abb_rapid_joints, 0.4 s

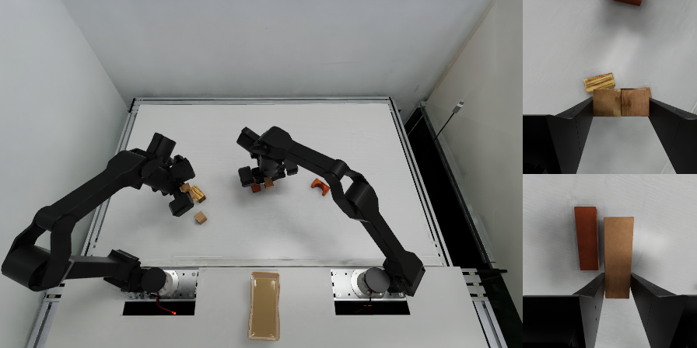R joints -41 141 130 -75 3 34, 317 -8 49, 8 3 -100, 29 -96 0, 25. L joints 71 78 55 -51 12 37, 246 249 100, 17 -29 -94, -87 -50 0, 53. Camera -119 10 828, 51 0 -86, 0 -100 0
T_ROB_R: MoveAbsJ [-41.5,140.9,129.9,-74.8,2.6,34.2], vmax, fine, tool0;
T_ROB_R: g_MoveTo 24.6;
T_ROB_L: MoveAbsJ [70.6,78.0,55.3,-51.2,12.2,36.6], vmax, fine, tool0;
T_ROB_L: g_MoveTo 53.3;

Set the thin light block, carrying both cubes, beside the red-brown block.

T_ROB_R: MoveAbsJ [-42.4,144.5,131.0,-71.3,2.5,32.8], vmax, fine, tool0;
T_ROB_R: g_MoveTo 0.0;
T_ROB_L: g_MoveTo 13.0;
